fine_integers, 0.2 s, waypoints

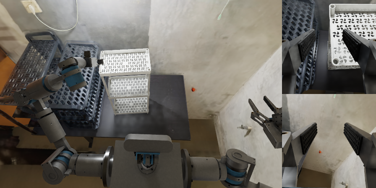R 257 -473 682, 94 -1 -33, 9 -95 29, 50. L 511 285 628, 68 2 -73, 7 -100 4, 50. Camera -105 6 1318, 52 3 -86, 3 -100 -2
25699,-47265,68237,23915,3680,16930,4990,51053,28499,62768,29093,1221,11435,4958

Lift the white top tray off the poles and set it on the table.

25697,-47264,68243,23911,3681,16931,5142,55059,26934,62052,29372,1241,12013,5114
